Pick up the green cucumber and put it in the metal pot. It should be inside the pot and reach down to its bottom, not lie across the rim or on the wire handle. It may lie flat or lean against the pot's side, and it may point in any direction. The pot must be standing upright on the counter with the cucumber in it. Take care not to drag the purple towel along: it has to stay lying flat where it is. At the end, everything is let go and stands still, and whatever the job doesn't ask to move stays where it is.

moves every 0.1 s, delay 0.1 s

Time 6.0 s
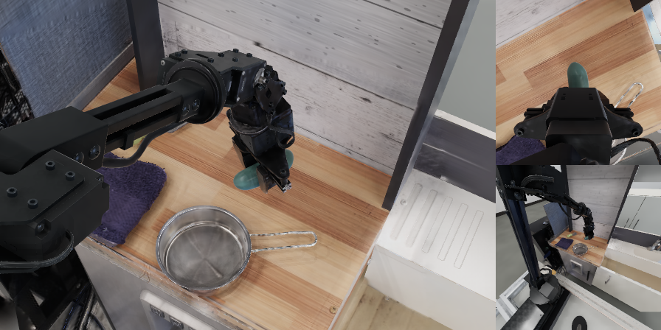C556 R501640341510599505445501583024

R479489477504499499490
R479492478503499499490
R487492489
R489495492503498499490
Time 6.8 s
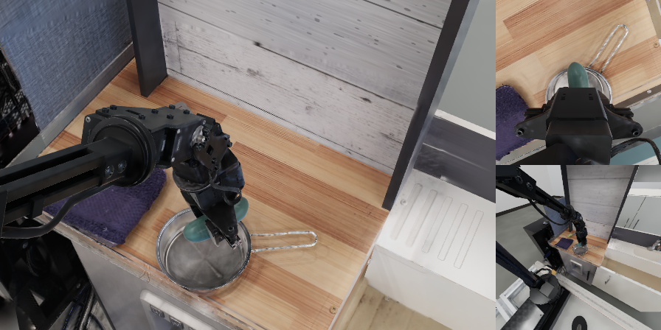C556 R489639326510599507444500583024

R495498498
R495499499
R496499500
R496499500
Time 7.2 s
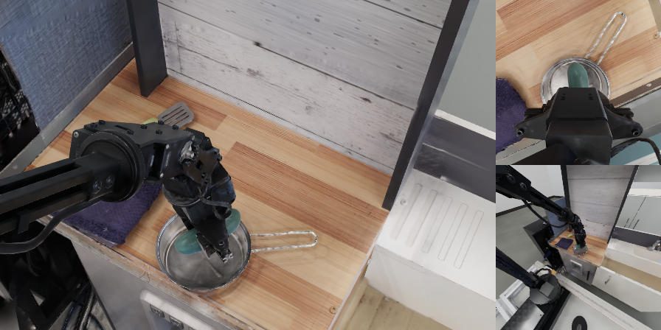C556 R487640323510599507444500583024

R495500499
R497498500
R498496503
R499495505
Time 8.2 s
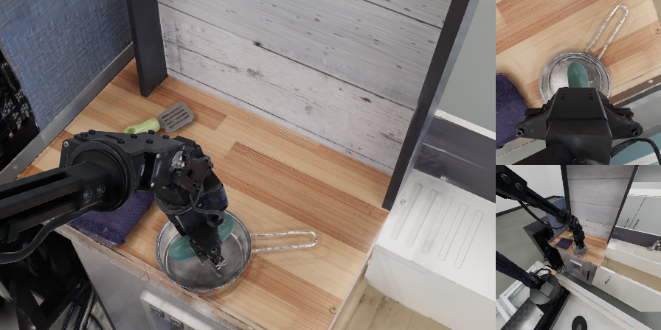C556 R486641322511599508444499583024

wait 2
R499507500
R499514500
R499518499
R499519497
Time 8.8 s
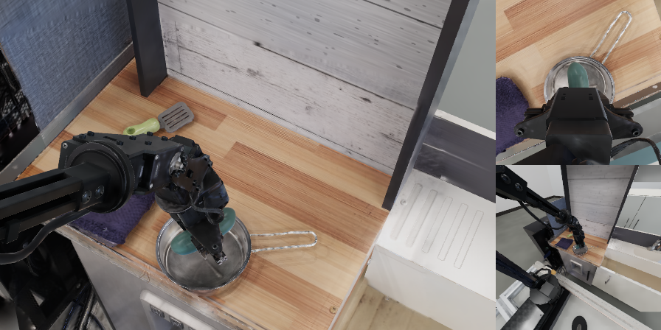C556 R487642324513598512444497583024

R499518496497501501490
R499515496497501501490
R499510496
R499509497
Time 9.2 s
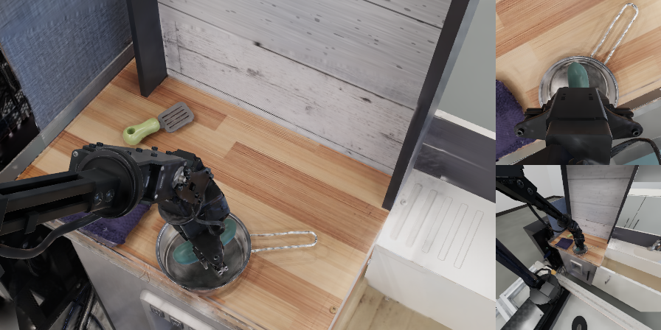C556 R487647324513599511444498583024

R500510498
R499512497
R498513496
R499510497
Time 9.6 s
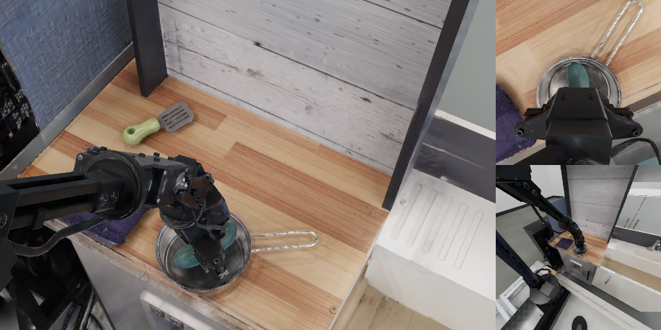C556 R487649324513599512444497583024

R499507497498500501517
R500504497498500500517
R500504497498500500513
R499504497
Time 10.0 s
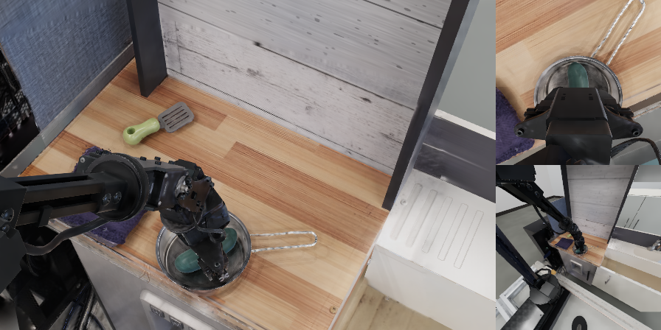C556 R487650324513599511444498583037

R499504497
R499503498
R499502499
R500501499
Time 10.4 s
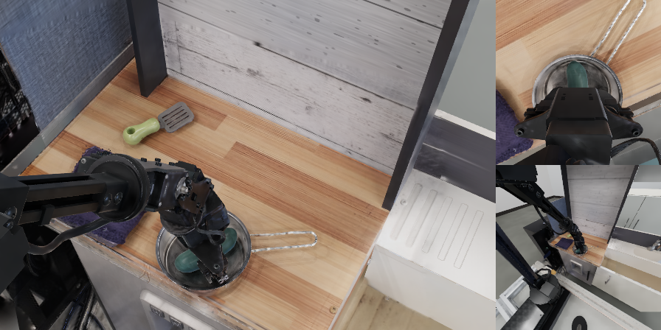C556 R486651323512599510444499583037

hold
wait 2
R501487500
R501473500
R502459502501500500515
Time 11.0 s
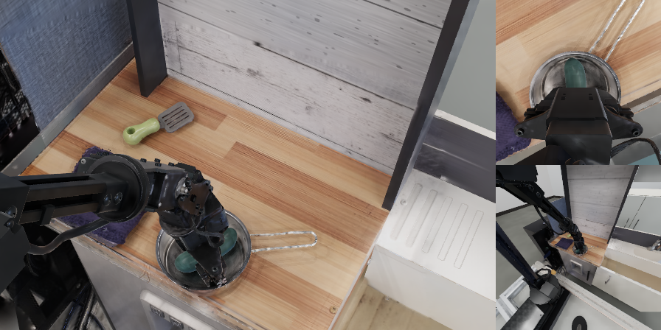C556 R486650322511599506444501583037

R504448506504500499515
R504453505504501499508
R503461504503501499500
R502477503
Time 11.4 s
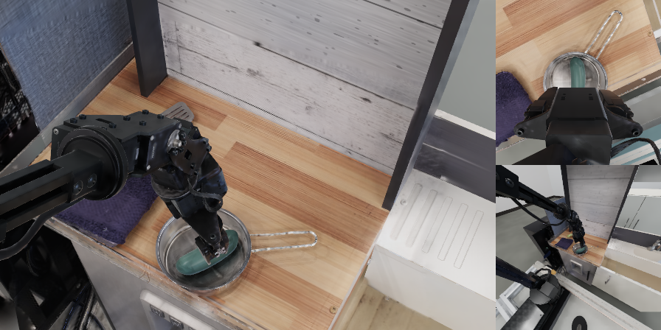C556 R486634322512599506444501583049

R502489502
R500495500
R500495500
R501495500
R501495500
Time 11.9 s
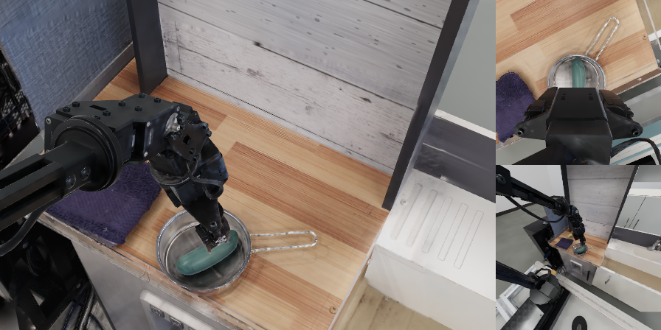C556 R486631323512599507444501583049

R501496501
R501498500
hold
hold
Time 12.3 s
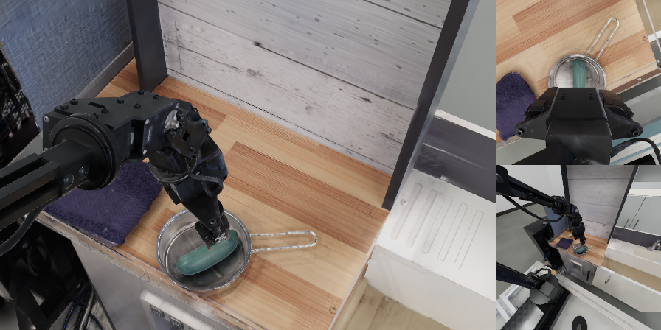C556 R486630323512599508444500583049

hold
hold
hold
hold
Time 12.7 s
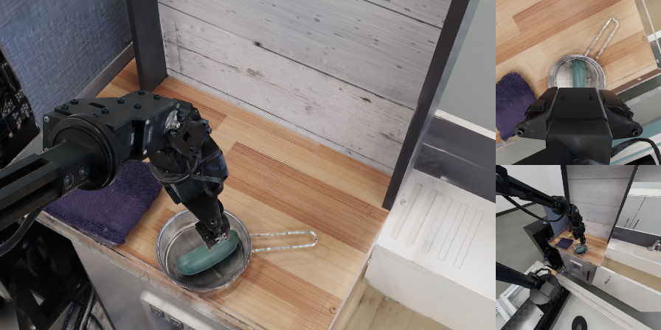C556 R487630323512599508444500583049

hold
hold
hold
hold
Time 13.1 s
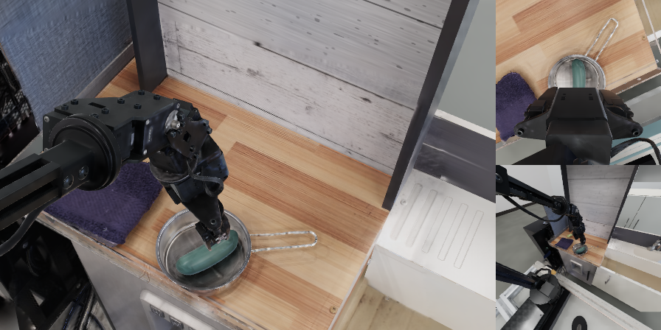C556 R487630323512599508444500583049

hold
hold
hold
hold
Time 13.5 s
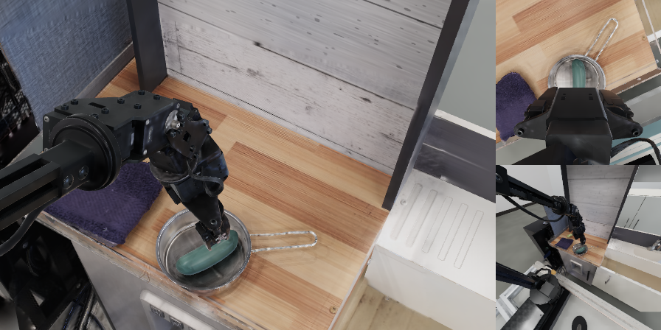C556 R487630323512599508444500583049

done
